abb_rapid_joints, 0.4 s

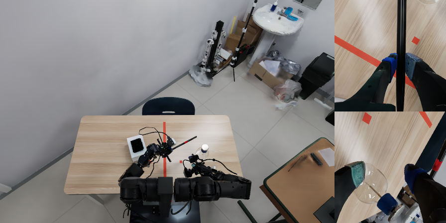R joints 12 73 -65 112 -34 6 -19, 245 -169 141, 63 31 -71, 59 40 70, 50. L joints -26 -14 41 90 -29 -22 59, 311 -36 166, 32 -57 -76, -88 -47 -1, 11. Camera -197 29 1374, 56 -3 -83, -2 -100 3
T_ROB_R: MoveAbsJ [11.7,72.8,-64.9,111.7,-33.6,6.2,-18.8], vmax, fine, tool0;
T_ROB_R: g_MoveTo 49.6;
T_ROB_L: MoveAbsJ [-25.8,-14.0,40.9,90.0,-29.2,-22.0,58.6], vmax, fine, tool0;
T_ROB_L: g_MoveTo 10.8;

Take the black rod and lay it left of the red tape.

T_ROB_R: g_MoveTo 49.4;
T_ROB_L: MoveAbsJ [-17.3,-25.3,37.4,95.9,-30.3,-25.7,52.3], vmax, fine, tool0;
T_ROB_L: g_MoveTo 0.0;
